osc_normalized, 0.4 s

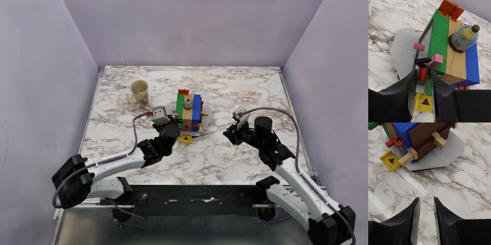R 242 -147 168, 66 62 -42, 69 -73 0, 21. L 291 91 174, 97 -4 -25, 7 -91 41, 20. Camera -162 46 951, 50 -1 -87, -1 -100 1

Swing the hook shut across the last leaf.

[0.000, 0.000, 0.000, 0.000, 0.000, 0.000, 0.48, 0.002, -0.044, 0.043, 0.212, -0.007, -0.047, 0.54]
